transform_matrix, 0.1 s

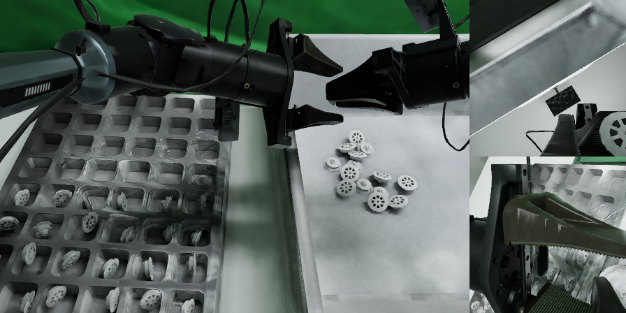R 417 -88 187, 30 81 -51, 41 -59 -69, 20. L 420 -75 182, 22 -89 -39, 86 -1 51, 54. Camera 29 33 509, 66 1 -75, 2 -100 1
right matrix: 0.861 0.407 0.305 0.417 -0.005 -0.593 0.805 -0.088 0.508 -0.695 -0.509 0.187; gripper: 0.020
left matrix: 0.460 0.860 0.222 0.420 0.449 -0.009 -0.893 -0.075 -0.766 0.510 -0.391 0.182; gripper: 0.054

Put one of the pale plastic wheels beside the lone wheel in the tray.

right matrix: 0.861 0.407 0.303 0.416 -0.004 -0.592 0.806 -0.089 0.508 -0.696 -0.508 0.187; gripper: 0.016
left matrix: 0.459 0.860 0.222 0.421 0.449 -0.009 -0.893 -0.074 -0.767 0.510 -0.391 0.182; gripper: 0.014
